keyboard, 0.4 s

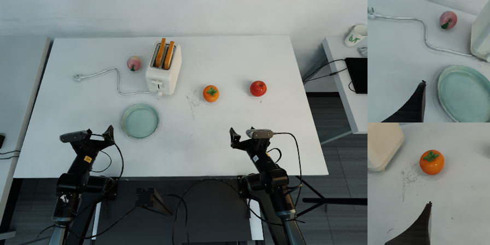R 221 706 240, -20 49 85, 97 23 10, 81. L -322 683 235, 4 46 89, 97 -23 8, 86. Camera 875, -1 93 36, 100 1 0

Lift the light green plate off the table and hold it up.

R> a74 r21 w42 k13 q5 j7 x20 L> d25 r67 w60 k4 e5 j5 x16
